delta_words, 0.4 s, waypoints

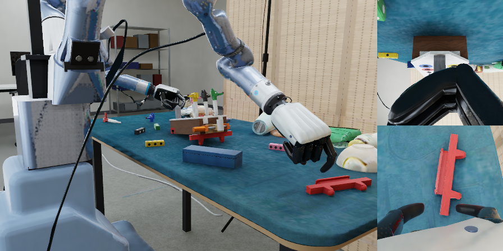R 260 206 661, 43 87 25, 45 3 -89, 44, tips -8 91 122, -23 124 145, -25 79 89, -39 79 74, -58 82 68. L -54 172 1359, 41 42 -81, 89 0 45, 43, tips 5 91 127, 24 126 146, 24 77 86, 39 75 74, 56 75 66. Camera 266, 0 18 98, 100 0 0

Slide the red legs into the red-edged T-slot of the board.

R right 2 down 23 near 9 cw 7 close 3t500499501 L right 2 up 1 tipaway 0 close 3t500499501i500501500
